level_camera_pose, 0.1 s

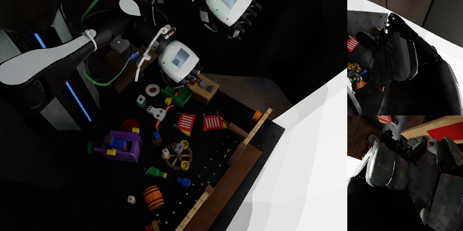R 31 580 454, 47 75 46, -68 -3 73, 15, tips 39 91 68, 39 51 73, 24 75 5, 40 72 -8, 55 71 -20. L 131 452 503, -2 100 0, 81 1 -59, 22, tips 19 -95 80, 18 -47 81, 14 -73 18, 31 -74 7, 48 -74 -3. Camera 665, 0 88 48, 100 0 0
R508645363547575546432497573015t500500500i500500500m500500500r500500500l500500500 L533613376498600500581501441022t500500500i500500500m500500500r500500500l500500500

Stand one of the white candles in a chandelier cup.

R509643359541583539428504569000 L533613376498600500581501441027t500501500i500499500
